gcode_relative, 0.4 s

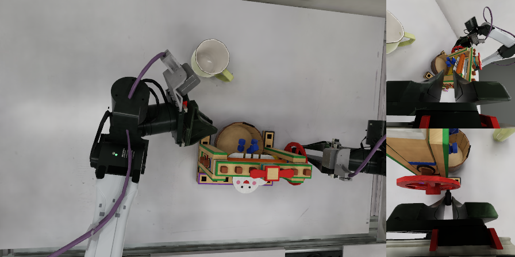R 364 -200 77, 3 81 -58, 100 -1 5, 17. L 434 84 178, 18 -96 -21, -58 -27 77, 22. Camera 449 208 702, -5 -17 -98, 4 -99 16

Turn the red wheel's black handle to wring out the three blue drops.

T1 G91 G1 X2.7 Y0.3 Z3.2 A-0.1 B0.0 C0.5 S1.2
T2 G91 G1 X0.0 Y0.0 Z0.0 A0.0 B0.0 C0.0 S23.0
